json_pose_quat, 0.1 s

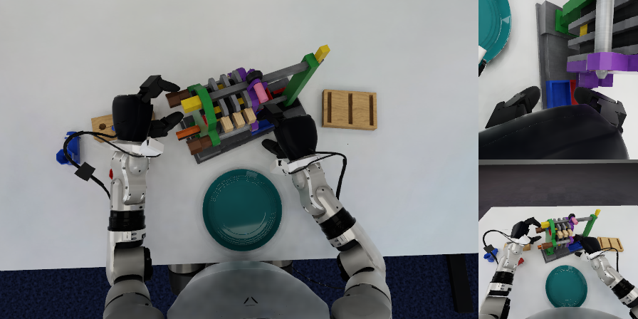R 350 -51 55, 36 58 -73, 77 26 58, 46, tips -14 53 126, -16 109 124, -48 41 56. L 386 128 136, 48 -70 -53, 74 0 67, 41, tips 11 51 125, 12 101 132, 47 35 55. Camera 155 15 692, 20 -1 -98, -3 -100 1
{"right": {"position": [0.350, -0.051, 0.055], "rotation": [0.000, -0.488, -0.793, -0.366], "gripper": 0.046, "thumb": [-0.014, 0.053, 0.126], "index": [-0.016, 0.109, 0.124], "middle": [-0.048, 0.041, 0.056]}, "left": {"position": [0.386, 0.128, 0.136], "rotation": [0.485, 0.707, 0.515, -0.011], "gripper": 0.041, "thumb": [0.011, 0.051, 0.125], "index": [0.012, 0.101, 0.132], "middle": [0.047, 0.035, 0.055]}}

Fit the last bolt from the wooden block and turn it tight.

{"right": {"position": [0.351, -0.051, 0.055], "gripper": 0.051, "thumb": [-0.014, 0.054, 0.126], "index": [-0.015, 0.108, 0.124]}, "left": {"position": [0.388, 0.136, 0.138], "rotation": [0.467, 0.665, 0.577, -0.083], "gripper": 0.048, "thumb": [0.011, 0.052, 0.125], "index": [0.011, 0.101, 0.132]}}
